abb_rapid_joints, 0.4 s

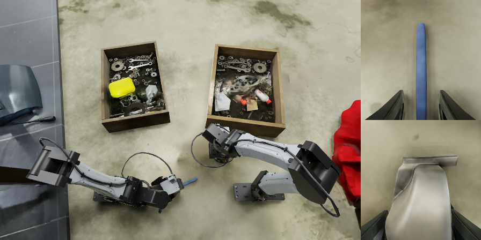R joints 48 77 36 -41 11 46, 171 -145 33, 23 -2 -97, 2 -100 2, 63. L joints -104 62 8 2 -25 -28, 17 54 19, 29 -64 -71, -92 -40 -1, 37. Camera -125 15 916, 46 2 -89, 0 -100 -2
T_ROB_R: MoveAbsJ [48.1,77.3,36.4,-40.5,10.6,46.0], vmax, fine, tool0;
T_ROB_R: g_MoveTo 63.3;
T_ROB_L: MoveAbsJ [-103.6,62.0,7.6,2.1,-25.4,-28.2], vmax, fine, tool0;
T_ROB_L: g_MoveTo 36.6;

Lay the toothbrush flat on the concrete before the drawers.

T_ROB_R: MoveAbsJ [42.6,84.8,43.7,-49.3,-0.3,39.1], vmax, fine, tool0;
T_ROB_R: g_MoveTo 64.0;
T_ROB_L: g_MoveTo 35.9;
